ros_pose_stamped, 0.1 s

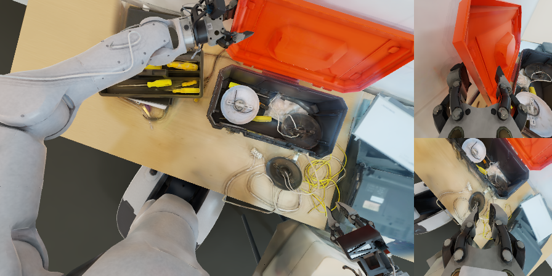R 349 -290 302, 39 55 -74, 88 -45 14, 21. L 645 145 231, 71 -70 -4, -70 -71 6, 54. Camera 373 93 770, -9 -4 -100, 53 -85 -1
right_pose: {position: {x: 0.3491, y: -0.2903, z: 0.3015}, orientation: {x: -0.781, y: -0.508, z: -0.338, w: 0.133}}
right_gripper: {position: 0.0213}
left_pose: {position: {x: 0.6454, y: 0.1445, z: 0.2315}, orientation: {x: 0.675, y: -0.257, z: 0.632, w: 0.282}}
left_gripper: {position: 0.0538}

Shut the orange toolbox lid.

right_pose: {position: {x: 0.3491, y: -0.2904, z: 0.3014}, orientation: {x: -0.781, y: -0.508, z: -0.338, w: 0.134}}
right_gripper: {position: 0.0210}
left_pose: {position: {x: 0.6340, y: 0.1437, z: 0.2418}, orientation: {x: 0.679, y: -0.257, z: 0.629, w: 0.280}}
left_gripper: {position: 0.0537}
